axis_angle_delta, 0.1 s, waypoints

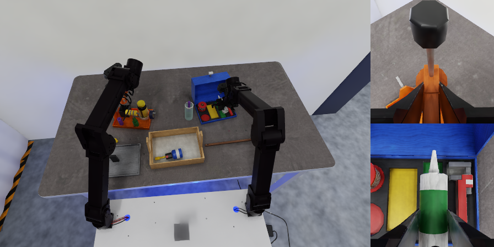R 505 -266 66, 45 8 -89, 18 -98 0, 32. L 534 249 218, 53 51 -67, 72 -69 4, 16. Camera -127 -16 881, 55 -4 -83, -8 -100 -1

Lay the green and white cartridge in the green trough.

right position: 0.1 0.0 0.1; rotation: 0.67 -0.60 0.44 0.4; gripper: 0.0
left position: -0.3 0.8 -2.0; rotation: 0.09 0.61 0.79 3.9; gripper: 0.0
